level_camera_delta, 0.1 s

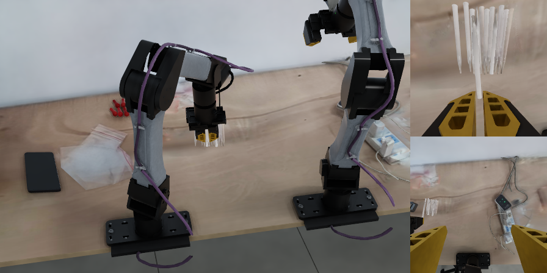R 314 665 1137, -8 88 47, 99 0 16, 93. L 5 921 1060, 5 99 10, 100 -5 5, 6. Camera 972, 0 65 76, 100 0 0

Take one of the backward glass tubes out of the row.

R500500500 L542485489503486493496
